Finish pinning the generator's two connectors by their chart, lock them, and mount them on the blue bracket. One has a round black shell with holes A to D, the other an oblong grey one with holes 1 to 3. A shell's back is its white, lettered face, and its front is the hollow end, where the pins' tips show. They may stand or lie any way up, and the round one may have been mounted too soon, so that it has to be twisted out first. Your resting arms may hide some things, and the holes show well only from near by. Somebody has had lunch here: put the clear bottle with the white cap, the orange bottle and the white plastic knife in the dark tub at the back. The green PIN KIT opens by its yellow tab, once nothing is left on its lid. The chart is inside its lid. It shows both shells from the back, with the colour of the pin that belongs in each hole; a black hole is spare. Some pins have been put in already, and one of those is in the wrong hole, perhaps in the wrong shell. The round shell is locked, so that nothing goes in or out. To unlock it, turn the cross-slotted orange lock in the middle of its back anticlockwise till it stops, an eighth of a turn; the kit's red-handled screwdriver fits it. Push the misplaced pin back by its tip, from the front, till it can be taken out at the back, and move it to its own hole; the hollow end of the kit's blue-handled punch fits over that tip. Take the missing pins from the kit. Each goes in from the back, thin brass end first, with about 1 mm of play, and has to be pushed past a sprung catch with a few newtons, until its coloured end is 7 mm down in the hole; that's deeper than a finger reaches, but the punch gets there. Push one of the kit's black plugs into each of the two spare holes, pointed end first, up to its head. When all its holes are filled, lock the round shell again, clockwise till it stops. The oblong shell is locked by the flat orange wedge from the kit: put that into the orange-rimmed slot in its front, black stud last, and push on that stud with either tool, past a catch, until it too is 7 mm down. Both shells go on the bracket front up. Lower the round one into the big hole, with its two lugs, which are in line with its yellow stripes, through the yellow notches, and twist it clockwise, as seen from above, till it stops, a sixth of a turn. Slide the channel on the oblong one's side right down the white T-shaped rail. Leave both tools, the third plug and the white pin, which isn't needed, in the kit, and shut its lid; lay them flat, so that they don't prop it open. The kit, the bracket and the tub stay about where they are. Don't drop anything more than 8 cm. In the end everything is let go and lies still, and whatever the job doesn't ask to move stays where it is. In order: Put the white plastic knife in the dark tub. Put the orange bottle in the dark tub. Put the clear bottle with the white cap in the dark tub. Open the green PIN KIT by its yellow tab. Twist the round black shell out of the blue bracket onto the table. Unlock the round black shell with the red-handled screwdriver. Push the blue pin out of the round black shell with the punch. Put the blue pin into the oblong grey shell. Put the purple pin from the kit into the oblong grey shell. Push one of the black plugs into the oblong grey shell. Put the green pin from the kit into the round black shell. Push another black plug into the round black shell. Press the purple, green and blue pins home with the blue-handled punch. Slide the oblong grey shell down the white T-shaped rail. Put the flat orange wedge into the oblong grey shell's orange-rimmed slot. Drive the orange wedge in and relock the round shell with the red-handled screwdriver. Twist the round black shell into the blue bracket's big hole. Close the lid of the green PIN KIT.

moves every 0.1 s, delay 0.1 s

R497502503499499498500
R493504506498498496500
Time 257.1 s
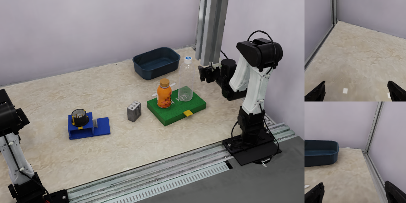C541 R565700550473510596595485528095 L363712470467539586586475545094

R486508513495496490500
R478509521493494485500
R471508525491492481500
R468512524489490478500
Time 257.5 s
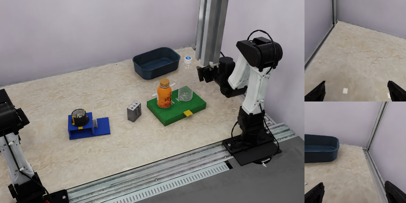C541 R563702554472516595593478531095 L363712470467539586586475545094

R469517518487489475500
R471519514486488474500
R471518509485487474500
R472516507485486474500
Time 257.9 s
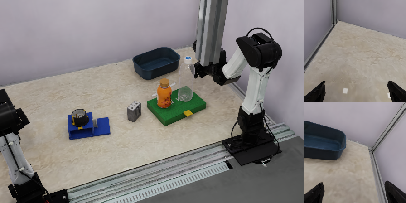C541 R554703560469530590583463541095 L363712470467539586586475545094

R473512502486485475481
R474511499486484475481
R476509494486483476468
R477506491486482476480
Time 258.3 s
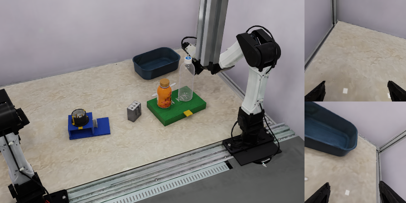C541 R547705562467547582568451555073 L363712470467539586586475545094

R478504488486481477468
R479503485486481477480
R479504484486480478482
R480505482486480478494
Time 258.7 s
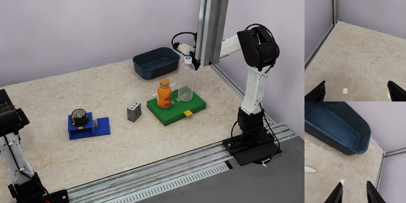C541 R541703561467563570544445571037 L363712470467539586586475545094

R481507483486479478500
R481508483486479479500
R480511485486479480500
R479513485486478480500
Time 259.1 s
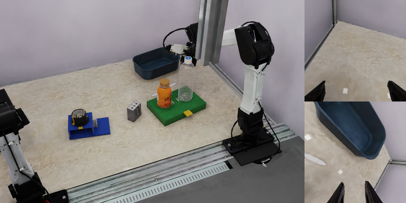C541 R536704559469575558523446581033 L363712470467539586586475545094

R479515485486478481500
R479515484486477481500
R480515483486477482500
R481514482486476483500
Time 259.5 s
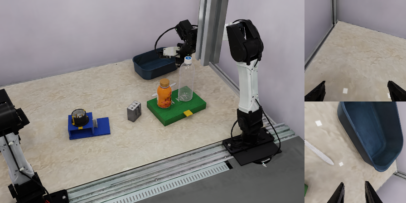C541 R530707558473586544498454589033 L363712470467539586586475545094

R483514479485476484500
R484514477485476484500
R486513475485476485500
R487513473484475485500
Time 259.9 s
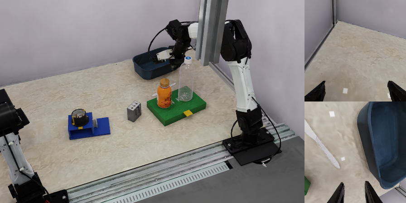C541 R525711556479593530474465590033 L363712470467539586586475545094

R489513471484476486500
R491511471484478487500
R495509472486481489500
R497506473487484491500
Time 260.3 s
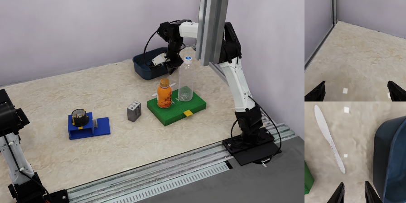C541 R521715552487598516452479585033 L363712470467539586586475545094

R498505475488486492500
R498504478489487493500
R497504478489488493500
R498504480491490495500
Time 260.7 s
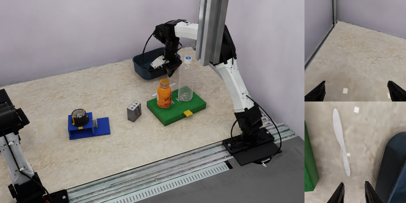C541 R520716548492599508441489580033 L363712470467539586586475545094

R498503480491491495500
R498502481491492496500
R498500483492493497500
R498501485493495497500
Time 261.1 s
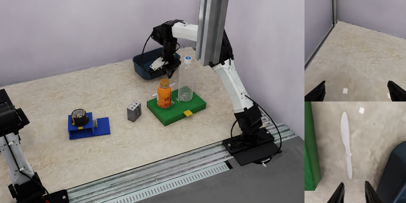C541 R519717547495600504436493576033 L363712470467539586586475545094

R500500485494496498500
R499499487495497498500
R499499488495498499500
R499499488495498499500
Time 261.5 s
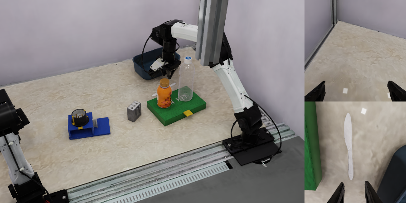C541 R519718546496600502434496575033 L363712470467539586586475545094

R498500490496498499500
R499500493497499499500
R500501496
hold
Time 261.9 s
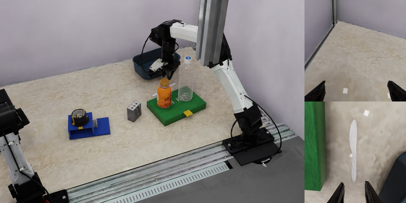C541 R519717543497600499433499574033 L363712470467539586586475545094

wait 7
R501504502
R502508503
R502518504501501501500
R503526503
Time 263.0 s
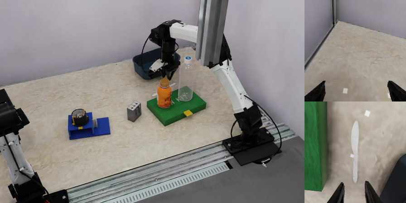C541 R519718543497600498433500574033 L363712470467539586586475545094

R503528502
R501522504
R500518506502501502500
R501517505
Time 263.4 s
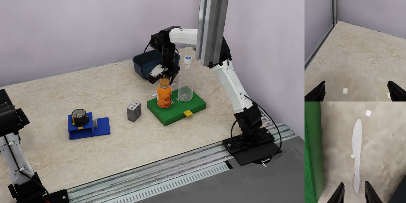C541 R519725542498600497433501574033 L363712470467539586586475545094

R502515504
R502514503
R503514502
R504515501
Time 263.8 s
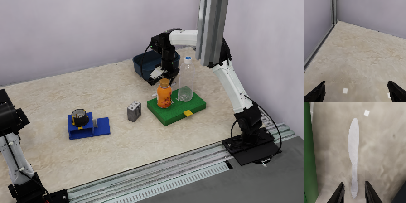C541 R519728543496600499433498574033 L363712470467539586586475545094

R505515501
R505514501
R505512501
R505510500
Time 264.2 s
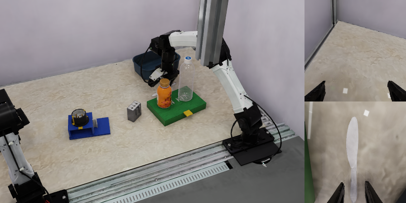C541 R518730543496600499433498574033 L363712470467539586586475545094

R505509500
R506508500
R506508500
R506508500
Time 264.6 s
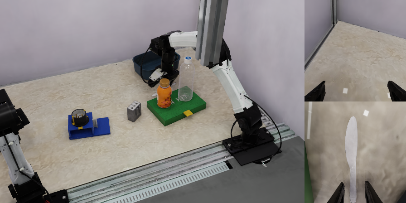C541 R518731543496600499433498574033 L363712470467539586586475545094

R505506500
R503504500
R501502500
R501502500501500499467
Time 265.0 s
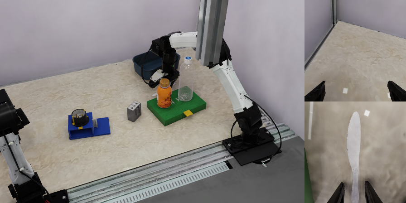C541 R519732543496600498433499574033 L363712470467539586586475545094

R501502500501500499467
R500502502501500500482
R499502502501500500492
R499502502501500500492
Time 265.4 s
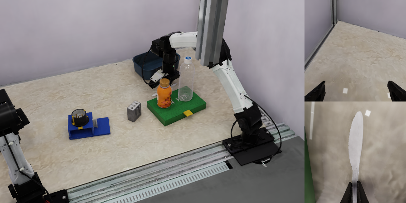C541 R520732543497600497433500574009 L363712470467539586586475545094

R499501502501500500492
R499501502
R499501502
R499501502
R499501502
R499501502
R499501502
R499502502
R499502502
R499502502
R499501502
R499501502
R499501502
R499501502
R500488502
R500475502
R500463503502500501492
R499450504
R500446509506501504492
R501445513509503506492
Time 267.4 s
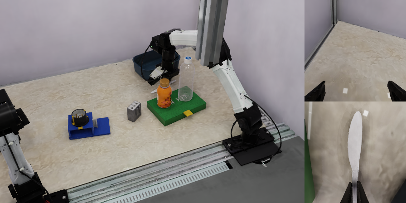C541 R518727545495600500433497574009 L363712470467539586586475545094

R503448519513504510492
R502442527518505514492
R498439536522505517492
R493439543525505519492
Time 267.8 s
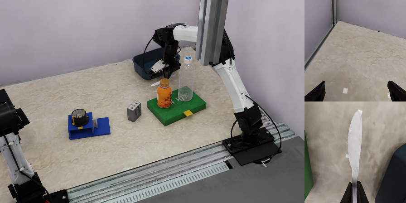C541 R519720549489599507436487576009 L363712470467539586586475545094

R486446548524505518492
R483455549523504517492
R483461541519503514492
R482463543518503513492
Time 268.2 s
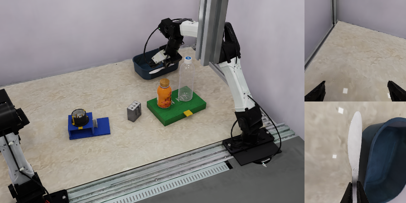C541 R517712562476594526443465574009 L363712470467539586586475545094

R480467546517503512492
R479470550516503512492
R478476554516504512492
R481481553516504512492
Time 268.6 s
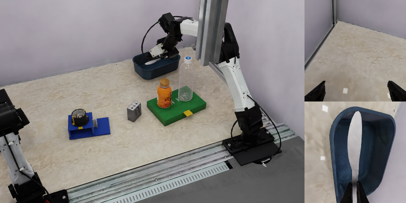C541 R512708574468586539449450570009 L363712470467539586586475545094

R482480551516504512492
R482483550516503512492
R482484551517503512492
R485496541514503511492
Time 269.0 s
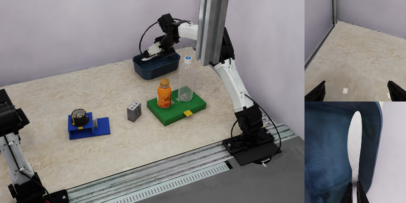C541 R508711587464580548454440565009 L363712470467539586586475545094

R488505529511502509492
R491500519509501507492
R492502512507501506492
R493501510506501505492
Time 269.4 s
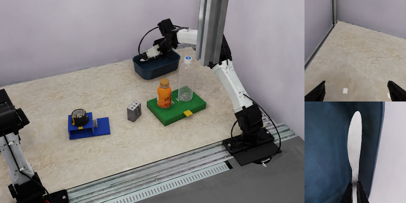C541 R506717594461574554458433561009 L363712470467539586586475545094

R494503508505501505492
R495503507504501504492
R495500507503501504492
R495497507503501504492
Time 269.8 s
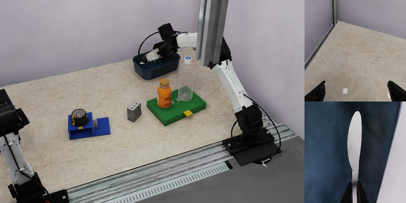C541 R506722594460573556459431560009 L363712470467539586586475545094

R495495507503501504492
R496496506503501503492
R496498505502501503492
R496497504502501503492
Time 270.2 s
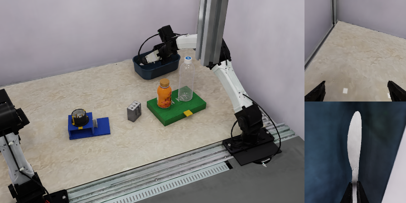C541 R505724595459572556459431559009 L363712470467539586586475545094

R497496504502501503492
R497495504502501503492
R496492505502501503492
R496490505502501503492
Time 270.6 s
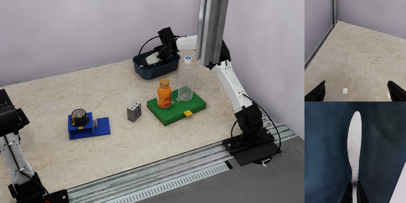C541 R505726595459572556459431559009 L363712470467539586586475545094

R496490505502501503492
R496489505502501503492
R496488505502501503492
R496489505502501503492
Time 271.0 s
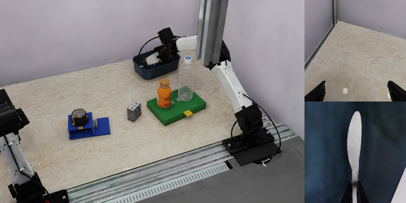C541 R505727595459572556459431559009 L363712470467539586586475545094

R496489504502501503492
R497489504502500502492
R497490504
R498492503
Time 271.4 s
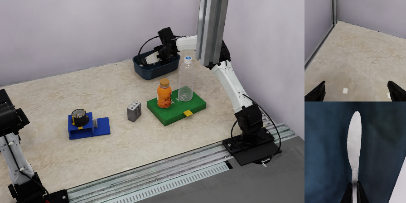C541 R505726595459571557461430559009 L363712470467539586586475545094

R499496501
hold
R501502498
R501502498
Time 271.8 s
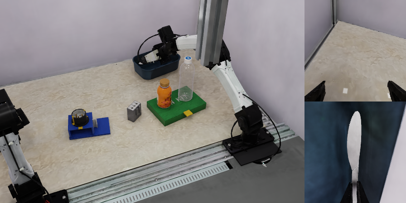C541 R504724596458570558462428558009 L363712470467539586586475545094

R501502498
R501502499
R501502498
R501502499
R501502499
R501502499
R501502499
R501502499499500500518
R501502499499500500518
R501502499500500500516
R501502499
hold
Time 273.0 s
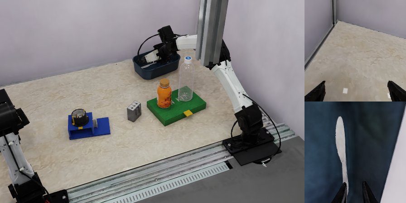C541 R504724596458570558462428558026 L363712470467539586586475545094

hold
hold
R500497501
R499481501
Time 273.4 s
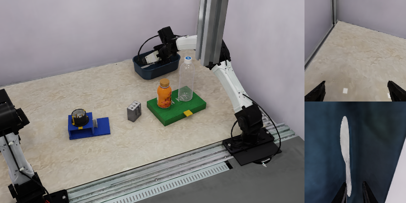C541 R504725596458571557461429559026 L363712470467539586586475545094

R499465502
R497451499
R494436498501500501500
R490429489500503504500
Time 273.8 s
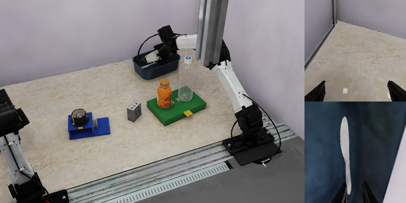C541 R505723595459572556461431560026 L363712470467539586586475545094

R486428479499505506500
R484437466497509508500
R478443458496511509500
R477451454495511509500
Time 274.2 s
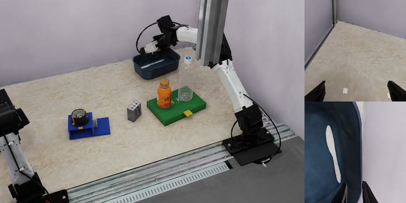C541 R502709592458571556466430563026 L363712470467539586586475545094

R481460453494513509500
R487466454494514509500
R491468455494516510500
R492465454495516511519
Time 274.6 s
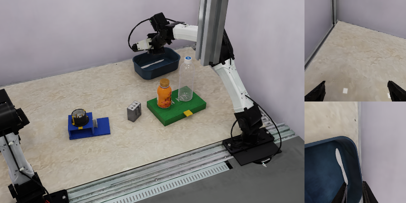C541 R496702579457572555477432570026 L363712470467539586586475545094

R491462454496516512520
R492461454496516512513
R494462454497517513520
R497465454496517513519
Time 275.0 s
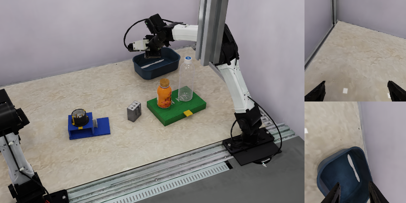C541 R493696565458572555490436576048 L363712470467539586586475545094

R501468453496517513513
R502469454496518514520
R505471454496518515520
R506472455497518515513
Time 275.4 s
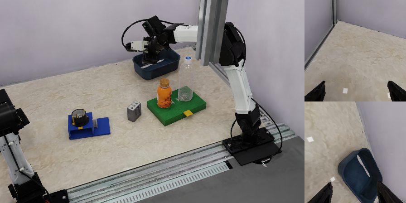C541 R492692550458572555506441581076 L363712470467539586586475545094

R507474455497518516510
R508475456498518516510
R509477458498518516507
R512479459498518517500
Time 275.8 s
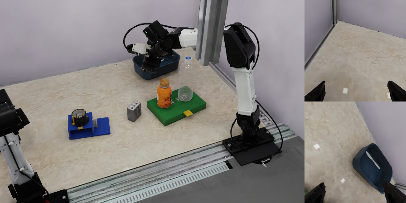C541 R495689535458571556522448583091 L363712470467539586586475545094

R514481460497519518500
R515483463497518517500
R517485464497518518500
R519488465497518519500
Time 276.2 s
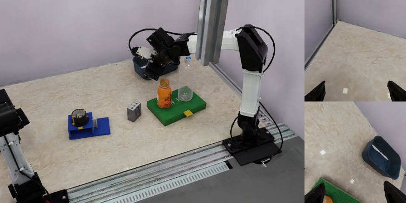C541 R499688521457570557538456582092 L363712470467539586586475545094

R519491468498517517500
R521493469498518518500
R521493470497518519500
R521496474497517518500
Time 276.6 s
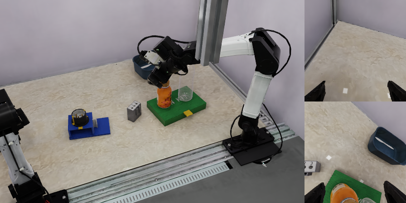C541 R505689510455567559552467578092 L363712470467539586586475545094

R523497475497517519500
R523498478497517519500
R523500479498516518500
R521499483498515516500
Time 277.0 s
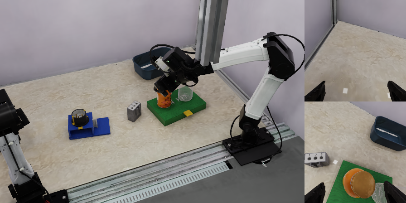C541 R512692500453565560565479573092 L363712470467539586586475545094

R517497489499514515500
R514498492499512513500
R512498494500511511500
R510497495501509510500
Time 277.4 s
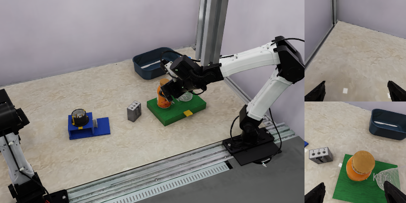C541 R518695495452562561573490568092 L363712470467539586586475545094

R508496497501508508500
R508495498501507508500
R508495498502507507500
R508496497502507507500
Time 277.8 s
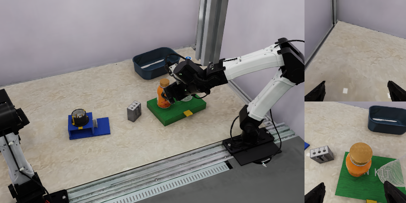C541 R520696493451561562576496564092 L363712470467539586586475545094

R507497498502506506500
R505495500502506504500
R504494502503505503500
R502493502503504502500
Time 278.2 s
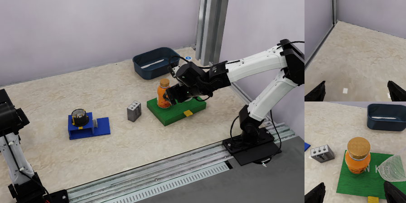C541 R522697492450560562578500562092 L363712470467539586586475545094

R502493503504503502500
R502493503504503502500
R502493502504503502500
R502494502503503501500
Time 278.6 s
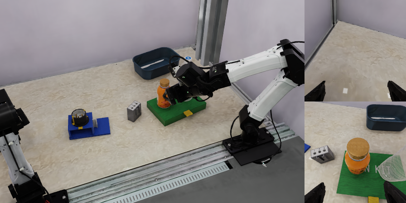C541 R522696492450559563579500562092 L363712470467539586586475545094

R502496502502502501500
R502498502
hold
hold
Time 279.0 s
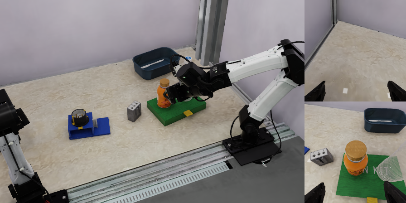C541 R522695493451557566580500560092 L363712470467539586586475545094

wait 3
R498504503
R496507507
R489514516
R484520522
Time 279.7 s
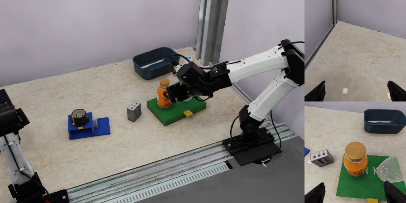C541 R522695494451556567581501559092 L363712470467539586586475545094

R484520518
R483518515499497499500
R482512511500496500500
R482512513500496500500
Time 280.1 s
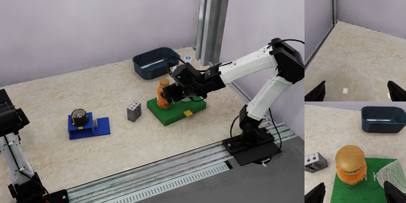C541 R519700500453557568582499557092 L363712470467539586586475545094

R485512512500496500500
R486510510499496500500
R488508508499496501500
R489509506499496500500
